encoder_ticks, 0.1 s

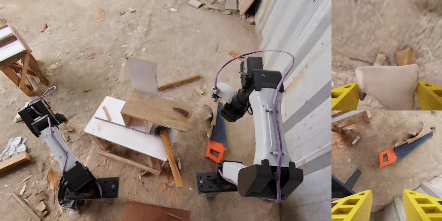R joints -9 67 76 -87 -6 -57, 199 -277 510, 24 7 -97, 74 -66 13, 35. L joints 38 172 130 -44 0 -6, 404 584 72, 4 3 -100, 70 -72 1, 63. Camera -174 -24 1132, 53 -3 -85, -5 -100 0
1950,2806,2917,1059,1978,1405,35,2483,4010,3526,1543,2050,1981,63

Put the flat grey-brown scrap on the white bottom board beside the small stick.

1950,2806,2917,1059,1978,1405,35,2484,3983,3517,1529,2051,1982,51
